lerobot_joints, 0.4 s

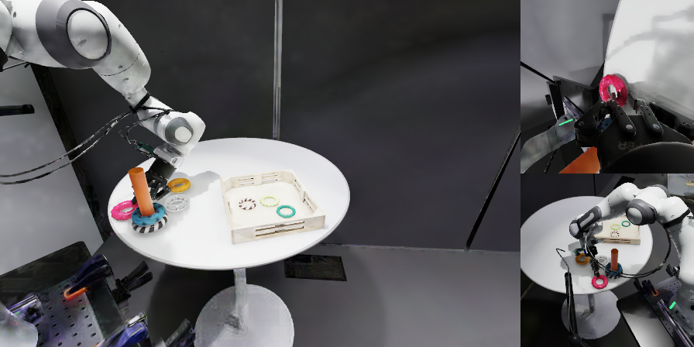R joints 23 47 6 -97 20 102 113, 378 312 25, -72 6 -69, 69 -6 -73, 35. Camera 183 -488 530, 60 64 -49, 72 -69 -1
{"j1.pos": 22.6, "j2.pos": 46.8, "j3.pos": 6.4, "j4.pos": -96.9, "j5.pos": 19.6, "j6.pos": 101.8, "j7.pos": 112.8, "grip.pos": 40}

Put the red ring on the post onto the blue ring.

{"j1.pos": 22.7, "j2.pos": 46.9, "j3.pos": 6.3, "j4.pos": -97.1, "j5.pos": 19.7, "j6.pos": 102.2, "j7.pos": 112.3, "grip.pos": 36}
